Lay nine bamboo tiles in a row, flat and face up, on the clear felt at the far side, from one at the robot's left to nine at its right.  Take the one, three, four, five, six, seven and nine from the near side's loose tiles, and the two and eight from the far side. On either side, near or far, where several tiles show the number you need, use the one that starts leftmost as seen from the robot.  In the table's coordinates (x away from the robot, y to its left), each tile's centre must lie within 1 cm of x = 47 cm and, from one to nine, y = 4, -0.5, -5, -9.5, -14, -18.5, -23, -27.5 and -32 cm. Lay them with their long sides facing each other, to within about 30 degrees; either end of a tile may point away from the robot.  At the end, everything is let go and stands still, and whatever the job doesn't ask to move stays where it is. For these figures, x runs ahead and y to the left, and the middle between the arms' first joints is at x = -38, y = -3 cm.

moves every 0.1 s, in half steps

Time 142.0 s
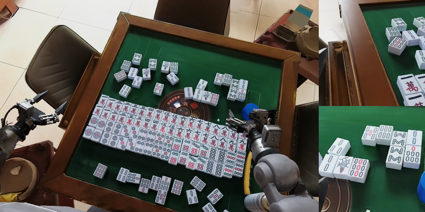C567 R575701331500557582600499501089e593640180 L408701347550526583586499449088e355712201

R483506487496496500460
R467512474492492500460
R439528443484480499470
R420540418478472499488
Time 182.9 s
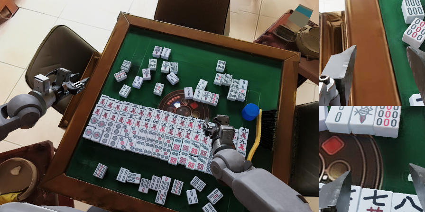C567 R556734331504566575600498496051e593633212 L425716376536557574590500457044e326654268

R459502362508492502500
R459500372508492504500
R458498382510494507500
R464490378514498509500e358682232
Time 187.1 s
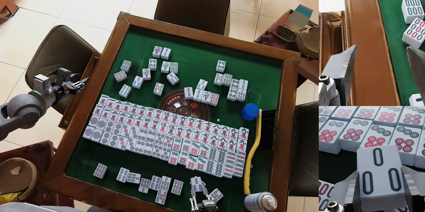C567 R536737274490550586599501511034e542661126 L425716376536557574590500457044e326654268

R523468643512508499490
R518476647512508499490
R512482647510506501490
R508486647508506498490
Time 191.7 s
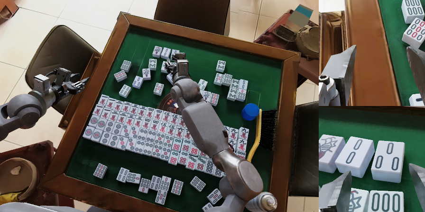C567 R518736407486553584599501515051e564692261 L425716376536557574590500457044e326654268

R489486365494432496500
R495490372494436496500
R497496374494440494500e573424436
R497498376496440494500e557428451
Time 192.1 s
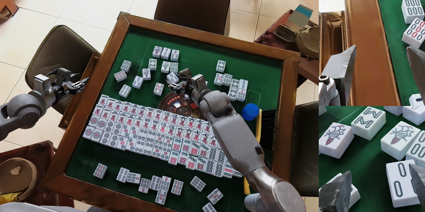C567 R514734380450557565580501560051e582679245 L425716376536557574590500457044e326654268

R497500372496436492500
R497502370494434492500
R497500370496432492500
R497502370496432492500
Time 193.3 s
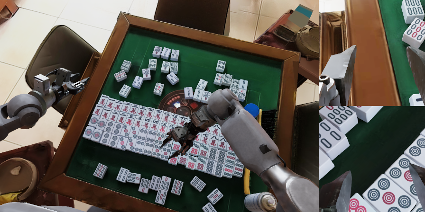C567 R505734294441569457441499580051e587659247 L425716376536557574590500457044e326654268

R491508359507428490500
R491512357506426492500
R487520365504430494500e478454535
R488528377504438496500e474468539
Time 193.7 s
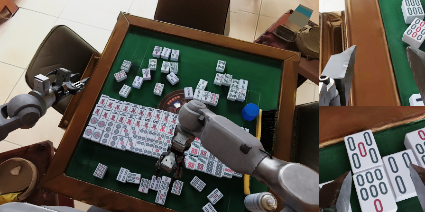C567 R503738267471574439409499542051e583648253 L425716376536557574590500457044e326654268

R492526421502462498500
R496522460498482498500
R499514488500494500500e489486515
R498506494e491484510
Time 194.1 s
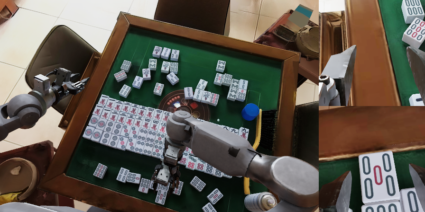C567 R502742259479574436405500530051e581645257 L425716376536557574590500457044e326654268

R504500500
hold
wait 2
R497508486
R493518472500496500500
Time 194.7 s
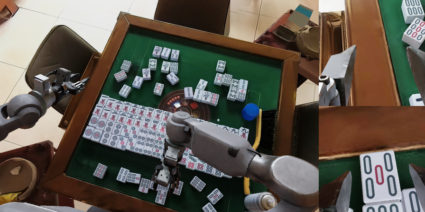C567 R502743258480575436404500529051e580644257 L425716376536557574590500457044e326654268

R493526474e487490515
R497532486e483488521
R504530496
R504526498
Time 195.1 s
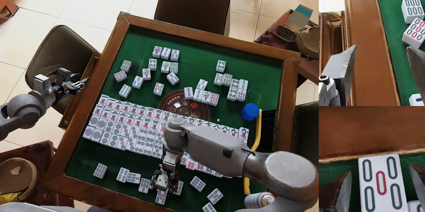C567 R501748255481574436404500528051e578643259 L425716376536557574590500457044e326654268

R500516498
R500508498e489488511
R500504500500500500470e487482511
R504502502500500498470
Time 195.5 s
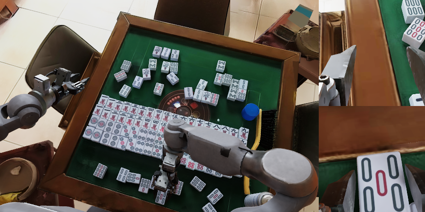C567 R501750255481574436404500528039e577642261 L425716376536557574590500457044e326654268

R502498502500500500479
R500496500500500500489
R500482500500500500489
R502468500500500500489e496468498
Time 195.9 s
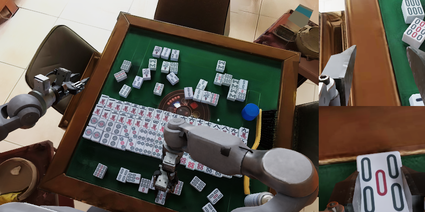C567 R501748255481574435404500528034e577641261 L425716376536557574590500457044e326654268

R502462502e496460496
R502462502
R502478500
R502494500
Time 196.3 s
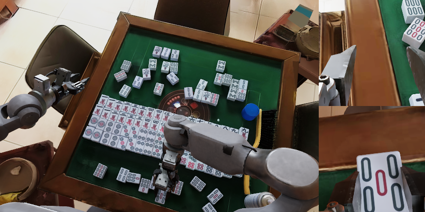C567 R501742255481574436404500528034e577635260 L425716376536557574590500457044e326654268

hold
hold
R503486512500508500490
R507472524500514500490
R520470575500538498490
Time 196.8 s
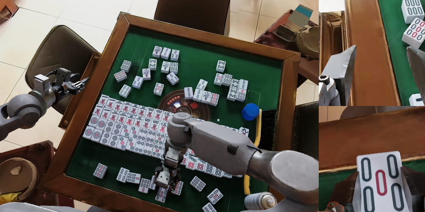C567 R501738258475573437407500536034e579634257 L425716376536557574590500457044e326654268

R528472618500562498490
R540484646502574498490
R544490651502578498490
R544496651502580498490
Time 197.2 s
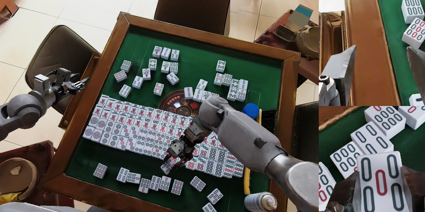C567 R507734286447573457437500578034e583633249 L425716376536557574590500457044e326654268

R544498651502578498490
R544500649502576498490
R544502647500576498490
R543504642500576500490
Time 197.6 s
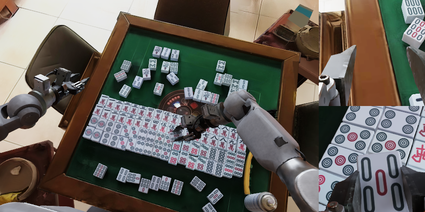C567 R515734318433574493490500599034e586635245 L425716376536557574590500457044e326654268

R543504642500576500490
R543504640500576500490e511526491
R541500642502576498490e506530496
R537498642502574500490
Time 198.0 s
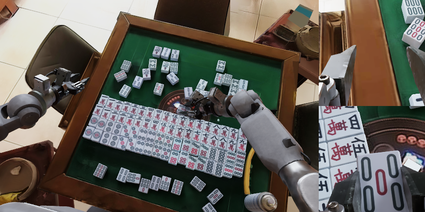C567 R524735348441574531546500589034e587639245 L425716376536557574590500457044e326654268

R535498640500572502490
R535500640500574500490
R533500638500574500490
R527500638502570500490e465540562
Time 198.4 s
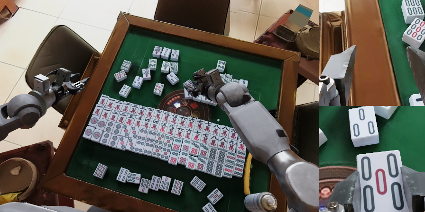C567 R534735378467574558587500550034e582644253 L425716376536557574590500457044e326654268

R529502640502572500490
R527506642500572500490
R527508642500572500490
R525514635502568500490
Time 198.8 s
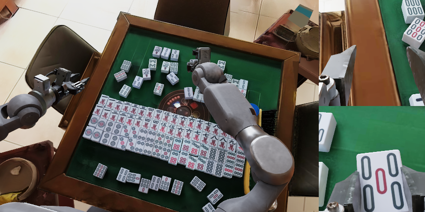C567 R542736406502574567600499498034e567653271 L425716376536557574590500457044e326654268

R523522625502564500490
R516540579500540500490
R508552538500518502490
R513554511500508500490
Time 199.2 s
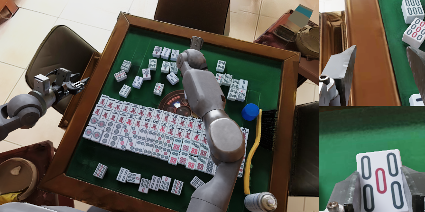C567 R545744420518574565596500474034e547663285 L425716376536557574590500457044e326654268

R510544503
R498530500
R498518500
R500508502
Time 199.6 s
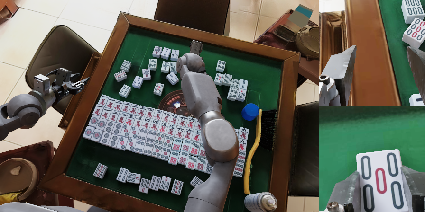C567 R545749420518574565596500473034e544666285 L425716376536557574590500457044e326654268

R500504502
hold
R500502500
R500502500500500500514
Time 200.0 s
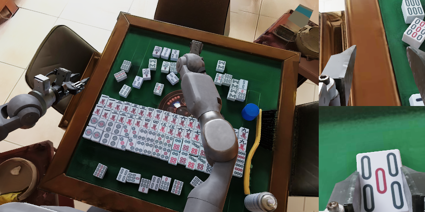C567 R545749420518574565596500473035e544666285 L425716376536557574590500457044e326654268

R500502500500500500512
R500502500500500500509
hold
hold
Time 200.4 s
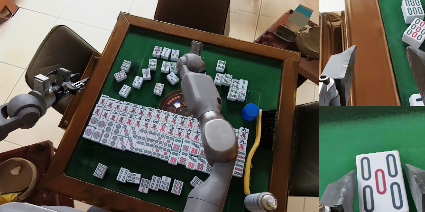C567 R545750420518574565596500473044e544666285 L425716376536557574590500457044e326654268

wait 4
R500492500
R500484500
R500456494
R503432486500498500500
R499432446500488502508
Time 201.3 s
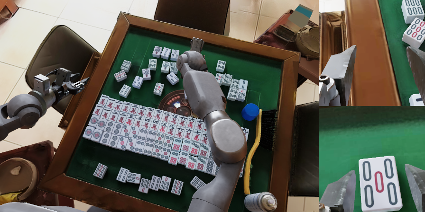C567 R545741417517574565597499475045e551661281 L425716376536557574590500457044e326654268

R497446404500478502508
R497466370500472502505
R494476353498468500500
R490486347498468500500
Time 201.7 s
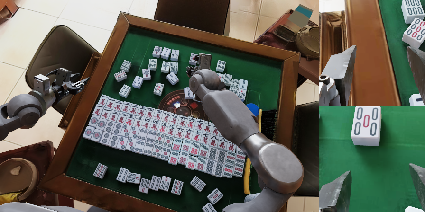C567 R545736396506574566600500491051e574653265 L425716376536557574590500457044e326654268

R492490347498468500500
R490496345498468502500
R494498343496470502500
R496500344496470500500e551478366
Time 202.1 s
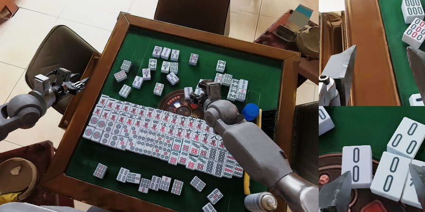C567 R543734362489575565598500518051e591649236 L425716376536557574590500457044e326654268

R496498348498470500500
R496498346498470500500
R498500346498470502500
R498498348498472502500
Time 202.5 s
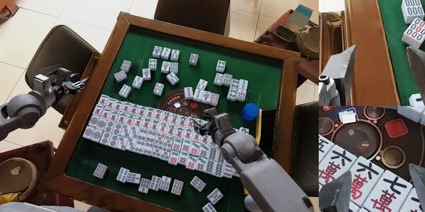C567 R542735331474576559591499541051e597648206 L425716376536557574590500457044e326654268

R500498350498474500500
R496498352498472502500
R496500352498472502500
R500502354500474500500
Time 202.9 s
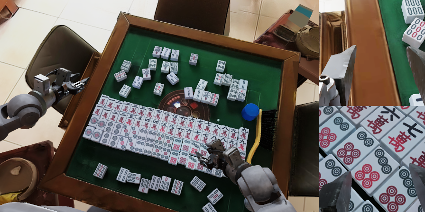C567 R541735299462577551579499561051e591652176 L425716376536557574590500457044e326654268

R498504356500474502500
R497512362498476502500
R501522370498478500500e441470407
R500524416500486500500e465466448
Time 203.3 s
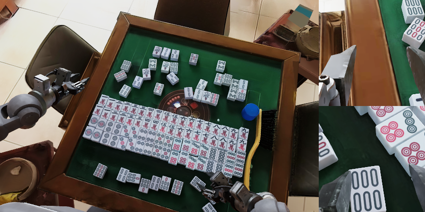C567 R540739273453577543567500575051e581652155 L425716376536557574590500457044e326654268

R504528454498494500500
R501514486
R502508494
hold
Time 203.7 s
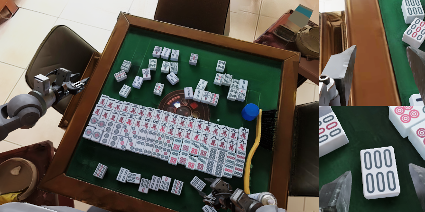C567 R540741269452577541565500576051e579650153 L425716376536557574590500457044e326654268

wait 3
R492508508
R481516515
R481526509498498500500
R488532503
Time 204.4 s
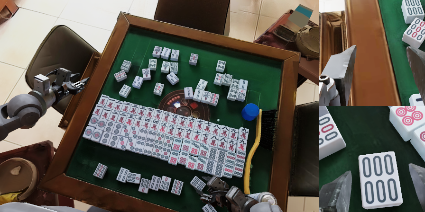C567 R538745271452577541565500576051e582650156 L425716376536557574590500457044e326654268

R496532500
R498528498
R498516498
R500508500
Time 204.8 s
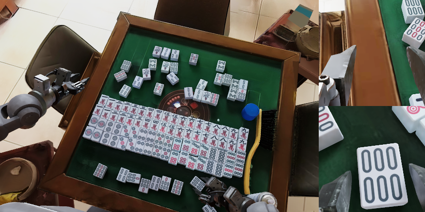C567 R537749271452578541565500576051e584650159 L425716376536557574590500457044e326654268

R500502500500498500471
R500500500500498500471
R500496500500500500479
R500494502500500500489
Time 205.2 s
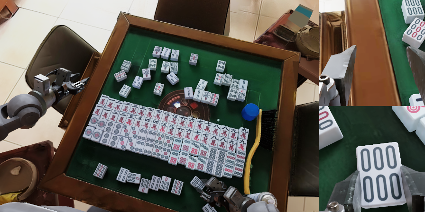C567 R537750271452578540564500577034e583650159 L425716376536557574590500457044e326654268

R498480502500500500489
R500466502502500500489
R500458504
R500458504
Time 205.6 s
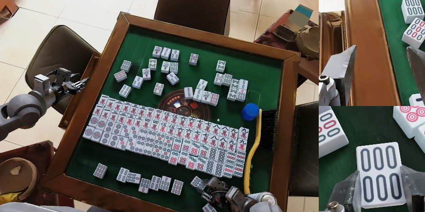C567 R537744270451578540564501577034e582650156 L425716376536557574590500457044e326654268

R500472506
R500486506
R500496502
R500496502
R500496502
R500496502
R500496502
R500496502
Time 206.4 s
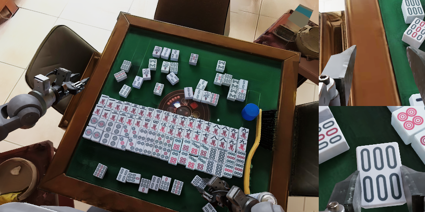C567 R537742271452577541564500577034e581650155 L425716376536557574590500457044e326654268

hold
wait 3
R499488512500502500490
R501476524500506500490
R506470570500514500490
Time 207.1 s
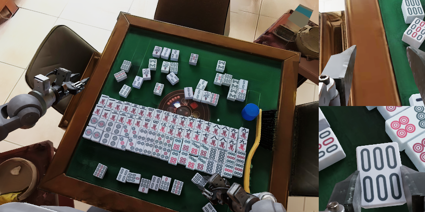C567 R538739275453578542568501573034e582651158 L425716376536557574590500457044e326654268

R512470611500522498490
R517478633502526496490
R517486639502528498490
R515496639500526498490
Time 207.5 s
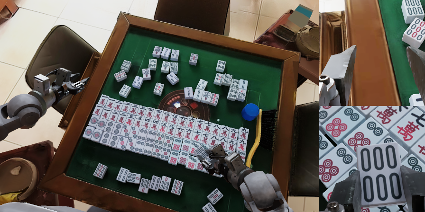C567 R541734302463577552582501557034e592652178 L425716376536557574590500457044e326654268

R515500639500526498490
R517502639500528498490
R517504637500528498490
R517502641500528496490e505508634
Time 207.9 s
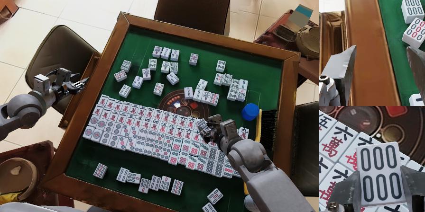C567 R545734330476578558593501538034e597649205 L425716376536557574590500457044e326654268

R517504641500528498490e493512634
R513504643500528500490
R517504643500530498490
R516500645502530498490
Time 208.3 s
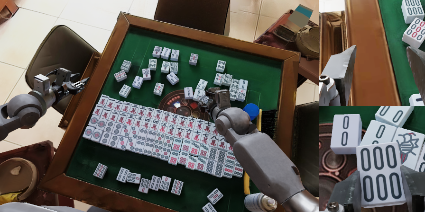C567 R549735359489578562599501517034e593651232 L425716376536557574590500457044e326654268

R514500645502530498490
R516502645502530498490e439498631
R516502645502530498490e425498630
R523506643500532496490
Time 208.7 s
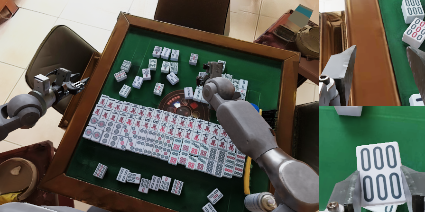C567 R552735387503578563600501494034e580652257 L425716376536557574590500457044e326654268

R522508645500532498490
R517518635500530500490
R520522623500528498490
R516540577500518498490
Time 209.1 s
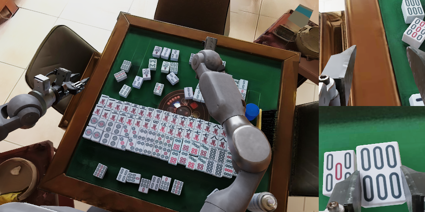C567 R554738413515578561597500476034e559658278 L425716376536557574590500457044e326654268

R508554536500510500490
R512556509
R510546501
R502530500e488502507
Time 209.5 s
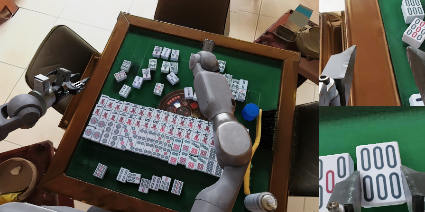C567 R555747415516578561596501473034e551663282 L425716376536557574590500457044e326654268

R502518500e490496505
R506506500
R504502502
hold
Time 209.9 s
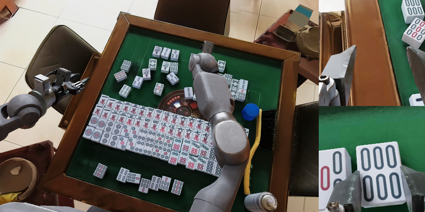C567 R555749415517578560596501473034e550663283 L425716376536557574590500457044e326654268

hold
R500502502500500498514
R500502502500500498508
R500502500500500498505
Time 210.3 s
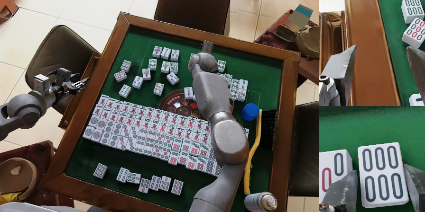C567 R555749416517578561596500473041e550663283 L425716376536557574590500457044e326654268

hold
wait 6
R500494500
R500486500
R494460494500498500500
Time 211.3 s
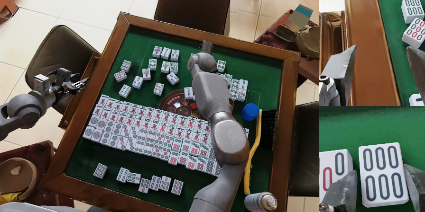C567 R555748415518578560596499473042e552661282 L425716376536557574590500457044e326654268

R495436488500496502500
R470434452502482502511
R450446417502470502511
R434468388500462502508
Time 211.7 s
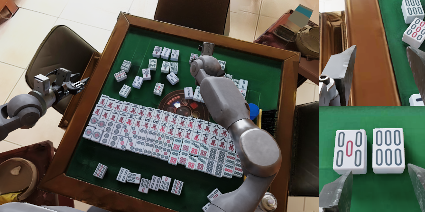C567 R549737403509578563599500487050e566652272 L425716376536557574590500457044e326654268

R426478380500458500500e589444415
R423486374500456502500e573448416
R429490372500456500500
R433494370498458500500
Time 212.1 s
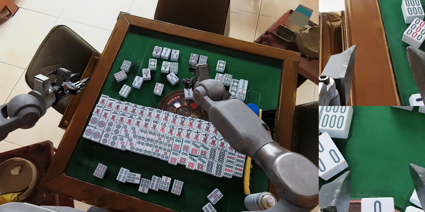C567 R534735379489577562598499518051e581644255 L425716376536557574590500457044e326654268

R429496372498458502500
R429498372500460502500
R431500372500460502500
R427498372498458502500e525480437
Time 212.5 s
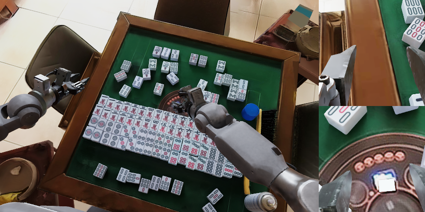C567 R519735353470577556588500547051e589642241 L425716376536557574590500457044e326654268

R431496374498460500500e521480441
R433496374500460500500
R431498374500460502500
R431498374498460502500
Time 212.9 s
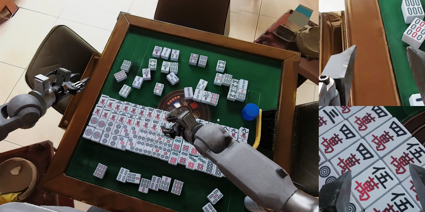C567 R505735327455578545570499571051e593639230 L425716376536557574590500457044e326654268

R431498374498460502500
R431498374500460502500
R431500374500458500500
R429504374498458500500
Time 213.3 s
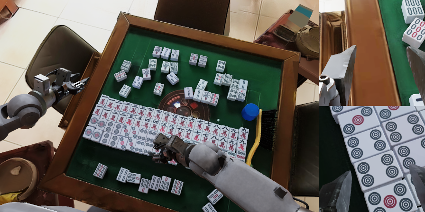C567 R492735305445578531549499587051e595639223 L425716376536557574590500457044e326654268

R430506376498460502500
R436516382498462502500
R440524389498464502500
R460528426498478500500
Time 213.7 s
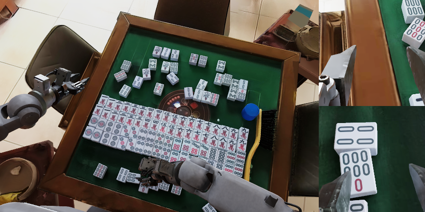C567 R478739280438577514521499598051e594639225 L425716376536557574590500457044e326654268

R480526461498490500500
R495516488
R498506494
hold
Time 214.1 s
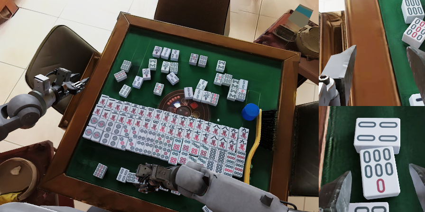C567 R477741276438577512518500598051e594640227 L425716376536557574590500457044e326654268

hold
R488510501
R476518503500498500500
R480528499
R492532502
